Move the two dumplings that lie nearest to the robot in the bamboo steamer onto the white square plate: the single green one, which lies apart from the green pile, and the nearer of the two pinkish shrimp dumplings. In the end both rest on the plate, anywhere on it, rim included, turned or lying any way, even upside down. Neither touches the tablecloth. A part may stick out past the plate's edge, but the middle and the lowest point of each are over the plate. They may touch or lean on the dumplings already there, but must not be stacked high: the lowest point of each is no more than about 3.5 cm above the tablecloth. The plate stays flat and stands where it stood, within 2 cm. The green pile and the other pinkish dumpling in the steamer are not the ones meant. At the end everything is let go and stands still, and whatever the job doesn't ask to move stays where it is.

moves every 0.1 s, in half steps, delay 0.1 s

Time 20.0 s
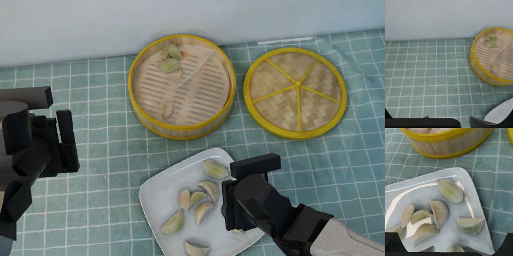C566 R520716298463576554592524530047 L442670315497572570600499506062

R509432511511502507500 L543528542494498497496
R524426515508504499500 L549526544494500499500
R527402524510506499500 L564532554494502499500
R507394539517504506500 L547532542
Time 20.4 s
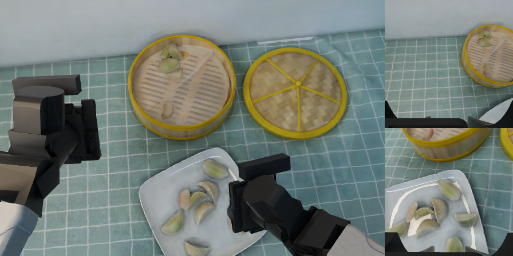C566 R524711296464577553593522530047 L450674321499574567600498503056

R512388548521506509500 L545532540494500499496
R530396546520506502500 L551530545494500499500
R545396546518506500500 L566534555494502497500
R529406542520504502500 L552534539494502499500
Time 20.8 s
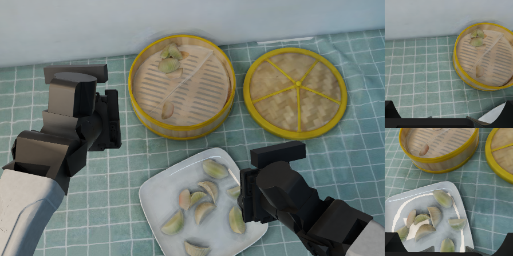C566 R529701300467576557594520527046 L458678328501576565600498501051

R535410545520502502511 L548538538492502499496
R549418544518504498511 L551536545492502499500
R563416548516504498507 L562542552492504499500
R541422539518500500500 L550542534490504499500
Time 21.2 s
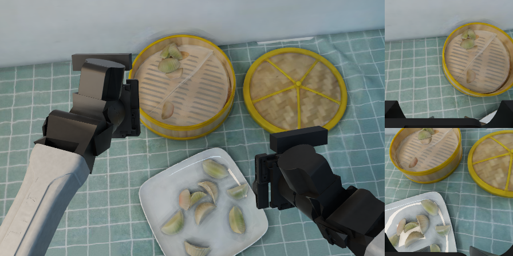C566 R538694306473575561596516523059 L467683335504577563600497498045

R539422539518498500507 L546548532490504501500
R548426536516498500508 L547550540490504499500
R559424542518500498506 L555554547490506499500
R546426536518498500500 L546554534488504499500
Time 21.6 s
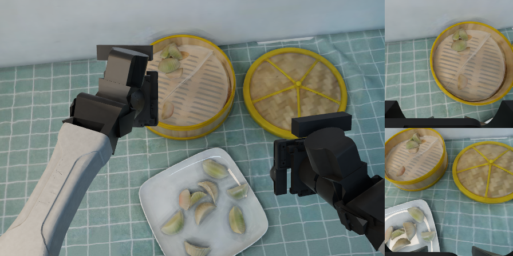C566 R547689311478574564597512519066 L474688342505579561600497496045

R536428531518496500508 L535554527488504499500
R531434526516496500508 L527548526492504499500
R531436526516496500506 L525544525492504497500
R525436523516496500500 L524546519492504497500
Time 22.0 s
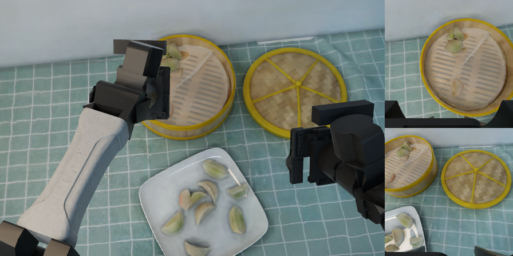C566 R555686315481573566598510518074 L478694347505581558600497495045

R520438521514496502500 L522544515492504497500
R516442518514496502500 L521540513492504499500
R514446518514496502500 L521536513494504497500
R512450516514496502500 L519534510494504497500
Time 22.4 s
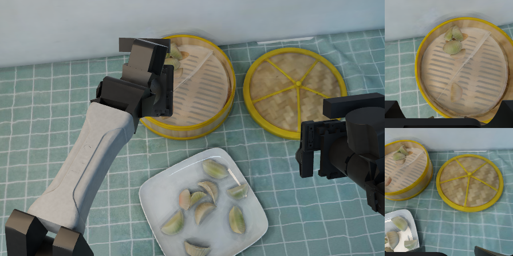C566 R558683317482572567598508517074 L479697350506582557600497494045

R512450516514498502500 L519536508492504499500
R514448516514498502500 L521536511494504499500
R510448515512498501500 L517534506492504499500
R504450513512496501500 L516532500492504499500
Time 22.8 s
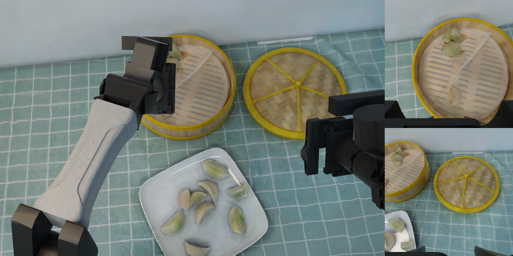C566 R561682318483572568598507517074 L480699351506582557600497494045

R499454512512496501500 L514526500494504499500
R499458510512496503500 L514526498494504499500
R501460510512498503500 L514524498494504499500
R499460510512498503500 L514524498494504499500
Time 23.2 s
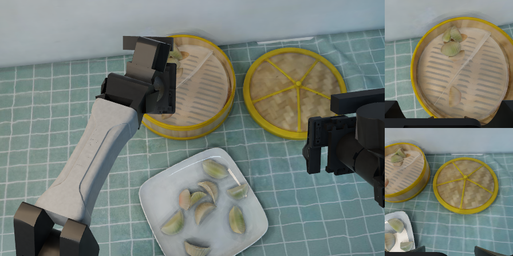C566 R561681318483571568598507518074 L481700352507582556600496494045

R499464508510498501500 L510522497494504499500
R500474504508498501500 L506516497
R502484500 L502506498
R502494498
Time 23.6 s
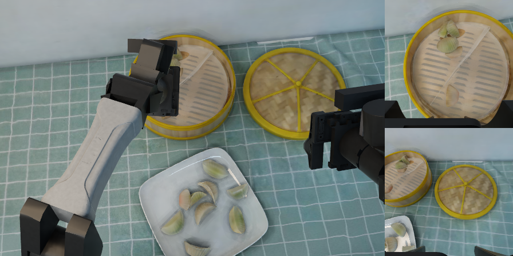C566 R561677320481568571598507519074 L482703351508584554600496492045

hold
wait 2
L506522513502506500500
L513546524502512500500
L512546520500510500500
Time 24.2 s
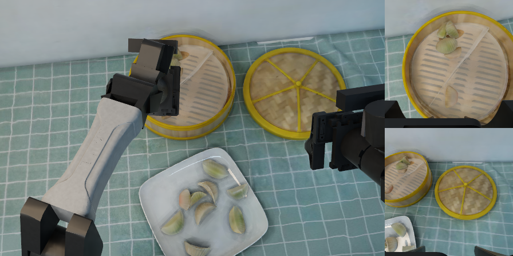C566 R561676320481568571598507519074 L483703353509583555599495491045

L508556517496508501500
L507548523
L505534525
L503530523
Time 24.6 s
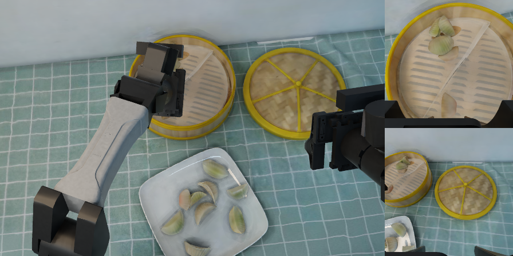C566 R561676320481568571598507519074 L485712356511584553599495487045

L501526522
L501524524
L499522520
L496520516
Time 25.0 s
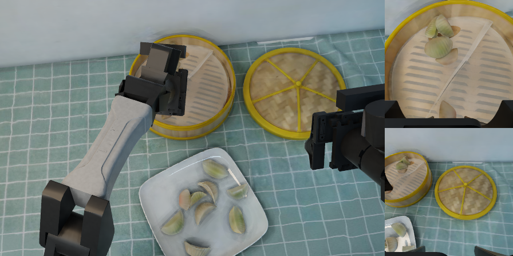C566 R561676320481568571598507519074 L486716358511584553599495487045

L496518516
L496516516
L496518518
L496518516
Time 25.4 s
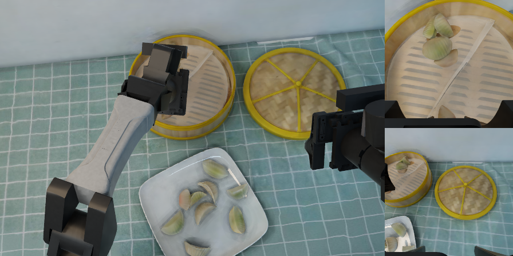C566 R561676320481568571598507519074 L486718360511584553599495487045

L495514511
L495510509
L495504509
L495504507
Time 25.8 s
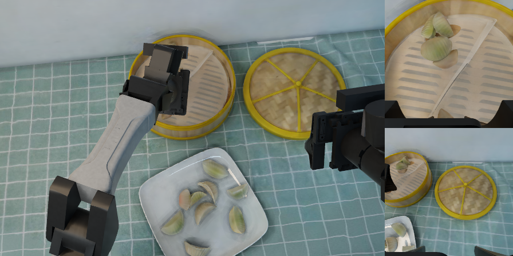C566 R561676320481568571598507519074 L487720360511584553599495486045

L493506507
L493506505
L494508503
L498506502
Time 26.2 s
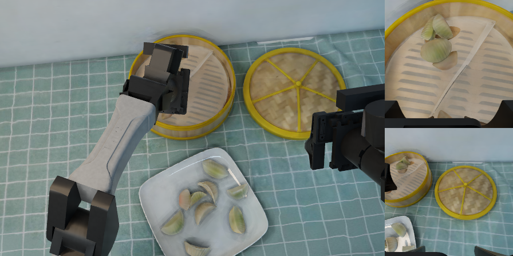C566 R561676320481568571598507519074 L487720361512584554599495486045

L498504500
L496504500
L498504500
L498502500
L498504500
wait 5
L498502500498500500495
L498502500498500500495
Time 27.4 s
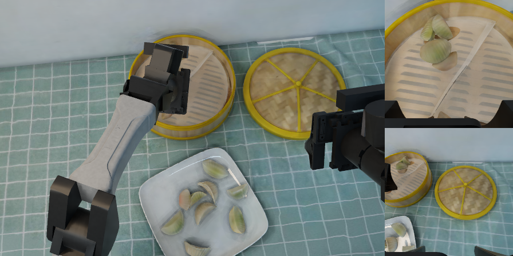C566 R561676320481568571598507519074 L487720361512583554599495486045

L498502500500500500490
L502502498500500500490
L502502496500500500495
L504502497498500500490
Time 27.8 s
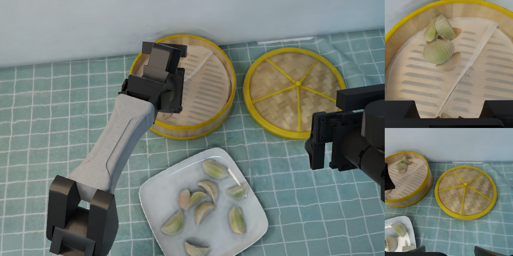C566 R561676320481568571598507519074 L486720362512583554599495486028

L500502496498500502490
L500502496500500502490
L500502498500500500490
L498502498498500500495
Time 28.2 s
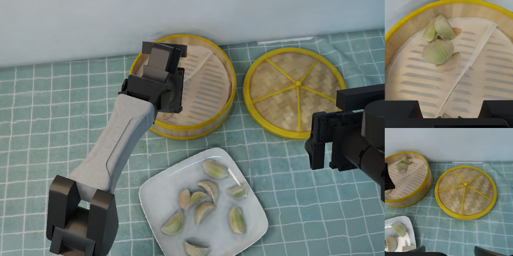C566 R561676320481568571598507519074 L486720362512583554599495486023

L498502498498500500490
L500502496500500500495
L500502496500500500495
L500482500502500500495
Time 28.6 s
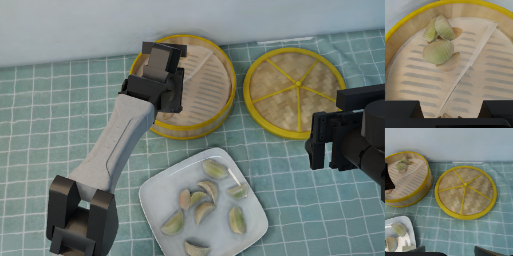C566 R561676320481568571598507519074 L486720362512583554599495486023

L500462502506500499505
L501426506513500496500
L501392508519500492500
L503358508525500491500
L505324509532500488500
L503342506530500490500
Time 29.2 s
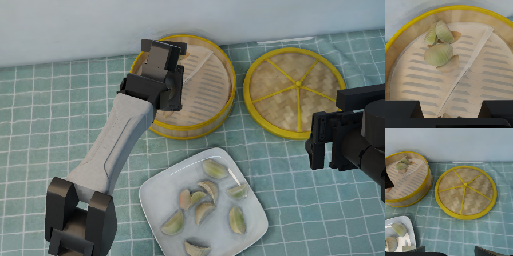C566 R561676320481568571598507519074 L486715362512582556599495486023

L501380504521500493500
L500424500513500496500
L500452500508500497500
L502450502510500497500
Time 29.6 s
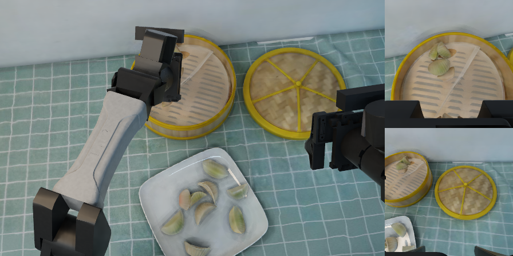C566 R561676320481568571598507519074 L486704363514577562599493486023

L502450502510500497500
L502452502510500497500
L500454504510500497500
L500462504508500497500
L500480502
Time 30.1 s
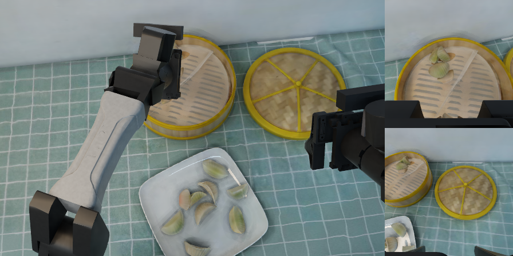C566 R561676320481568571598507519074 L487699363515575564599493485023

hold
L500512500
L500514500
L500514500
L500514498
L500514498
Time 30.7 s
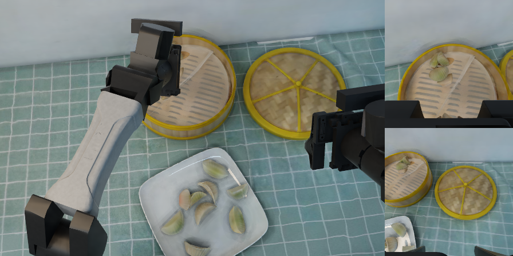C566 R561676320481568571598507519074 L487696363516573566599492485023

L500512498
L500510500
L500510498
L500508500
L498500469494500501500
L495492441490500503500
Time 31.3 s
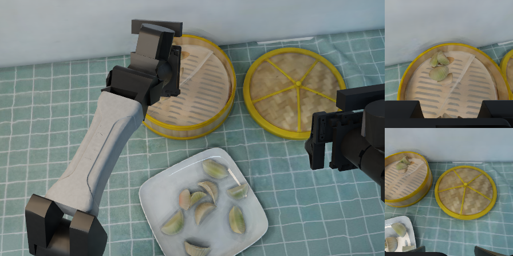C566 R561676320481568571598507519074 L486697363515574565599492485023

L493476425489500505500
L500448419494500501500
L504434418498500500500
L502440418498500500500
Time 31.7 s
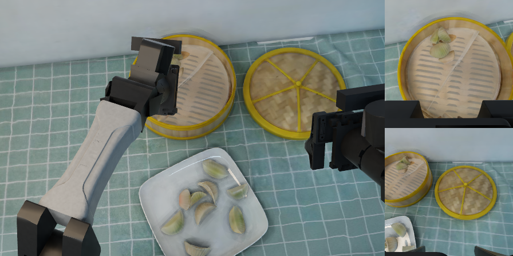C566 R561676320481568571598507519074 L485700351514581557599494485023

L499462415494498501500
L495484413492498503500
L495494415491498505500
L494502417493498505500
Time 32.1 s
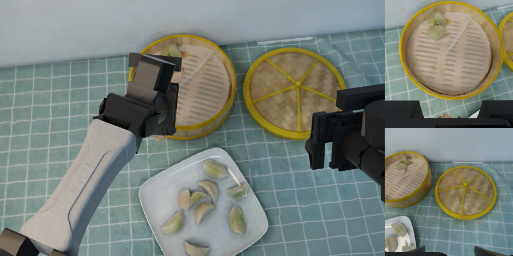C566 R561676320481568571598507519074 L484697336513584552599494484023

L494502419494496503500
L494504423496496503500
L497510429496496503500
L497516431496496503500
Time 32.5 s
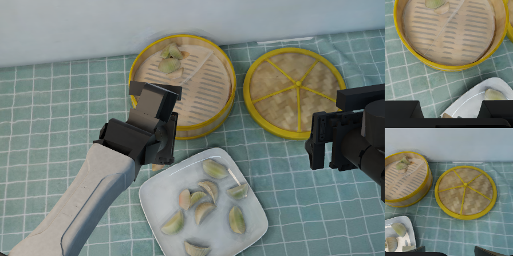C566 R561676320481568571598507519074 L483701322511589545599496484023

L496520435496496503500
L497534447
L499544462502496500500
L498540471
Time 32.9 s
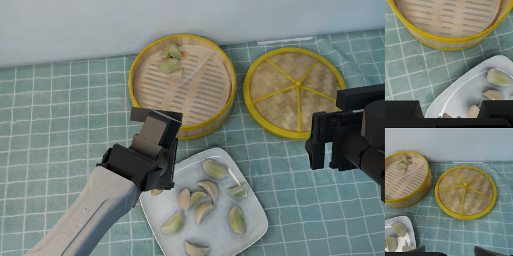C566 R561676320481568571598507519074 L483709311509591541599497485023

L496538481
L500528496
L502524500
L502524500
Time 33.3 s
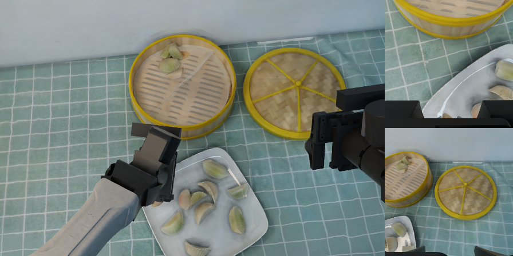C566 R561676320481568571598507519074 L482717308509591541599496486023

L500524498
L498522498
L498524498
L498526498
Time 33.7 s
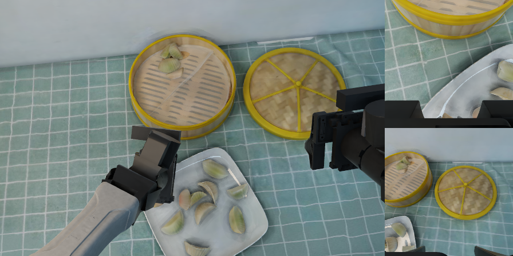C566 R561676320481568571598507519074 L482719308510590543599496486023

L498530498
L498532498
L499530496495500505500
L499522496495500505500
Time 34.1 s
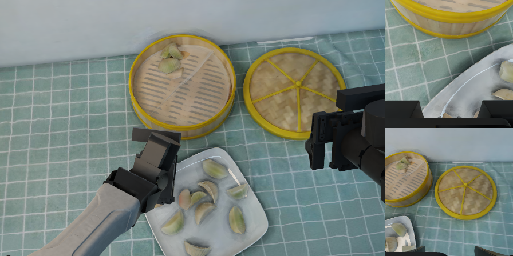C566 R561676320481568571598507519074 L482721309510590543599495486023

L499516496
L498512498
L498512498
L498512498
L500510498
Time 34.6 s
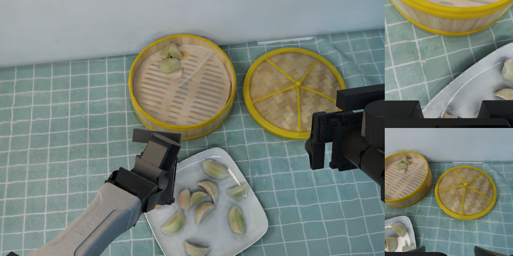C566 R561676320481568571598507519074 L482723308510590542599496486023

L500506498
hold
hold
L500502500500498500518
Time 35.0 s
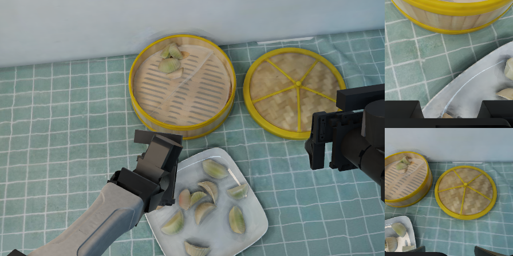C566 R561676320481568571598507519074 L482724308509591542599497485023

L500502500500498500518
L496502501500498500512
L486504502
L488502502
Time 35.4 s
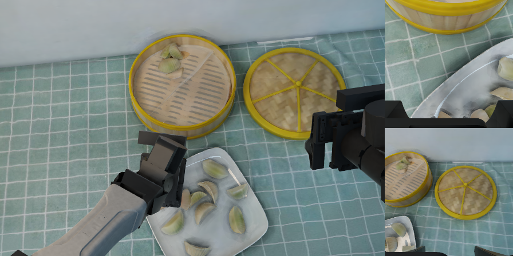C566 R561676320481568571598507519074 L484723308510590542599496485041

L490502501
L490502501
L490502503
L493482507504498499500
L495462511511498495500
L498426516519498490500
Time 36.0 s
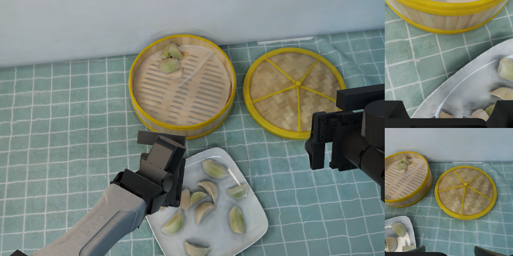C566 R561676320481568571598507519074 L484723308510590542599496485040

L501392520530498488500
L488364515528502487500
L473354507520504488500
L457356507515504492500
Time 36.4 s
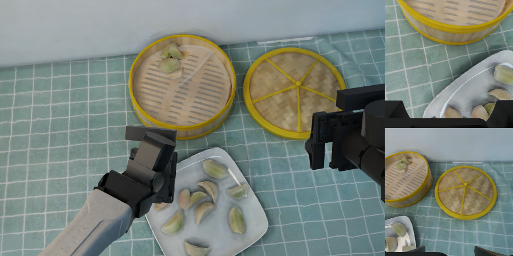C566 R561676320481568571598507519074 L479713308510588547599496488040

L464348518518508488500
L493374521520510486500
L516408520522512485500
L529440512516512488500
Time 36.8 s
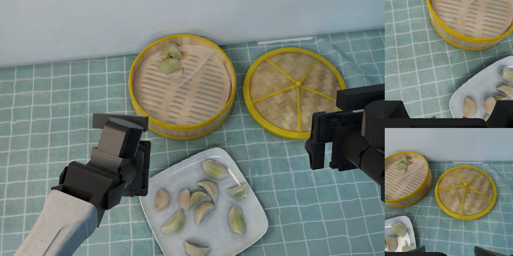C566 R561676320481568571598507519074 L470699308507587549600497491040

L527454507511512489500
L527454507511510489500
L527454507512510487500
L523458507511508489500
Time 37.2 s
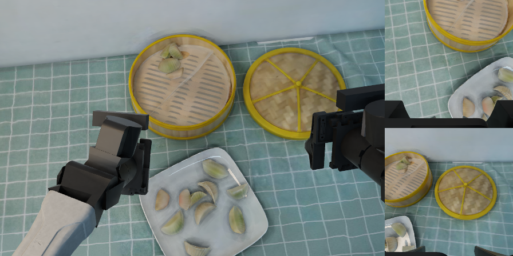C566 R561676320481568571598507519074 L470697309510586549599496488040

L515466506511504493500
L509478505506502497500
L506494503
L504500500
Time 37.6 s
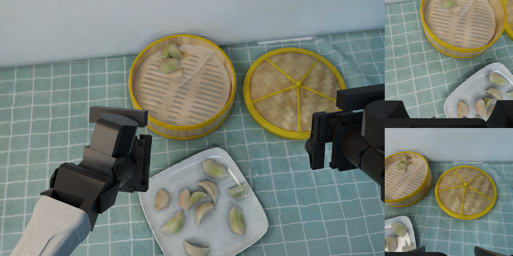C566 R561676320481568571598507519074 L472692310514584553599492486040

L502504498
L502504500
hold
hold
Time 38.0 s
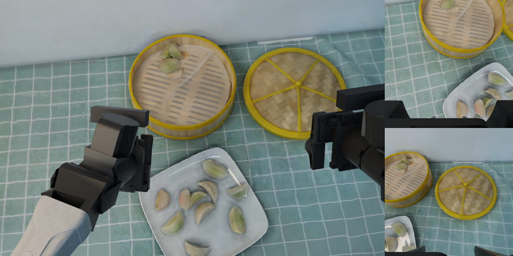C566 R561676320481568571598507519074 L472692310514583553599492486040

hold
hold
hold
hold
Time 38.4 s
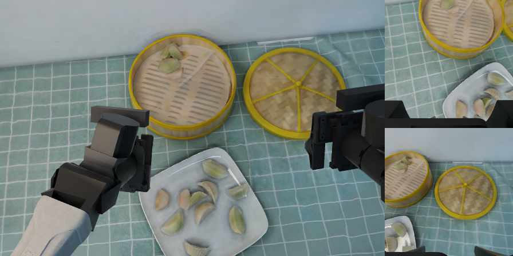C566 R561676320481568571598507519074 L473692310514583553599492486040

hold
hold
hold
hold
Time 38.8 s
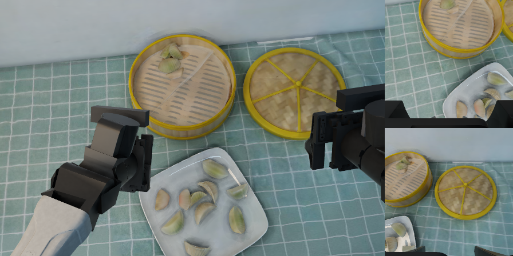C566 R561676320481568571598507519074 L473692310514583553599492486040

hold
hold
hold
